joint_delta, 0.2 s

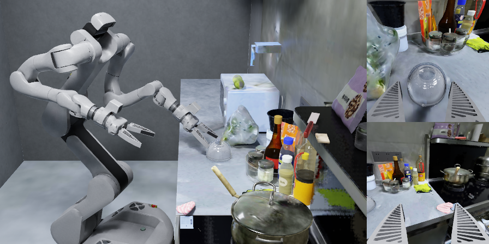R joints -127 7 8 -164 1 -17 9, 347 -263 223, 94 -1 -34, 0 -100 3, 119. L joints 71 -5 13 -139 7 66 6, 515 143 80, 80 -3 -61, -4 -100 -1, 119. Camera 1023 -1664 864, -32 88 -34, 94 34 0

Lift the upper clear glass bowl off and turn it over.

L472496486558492466493500
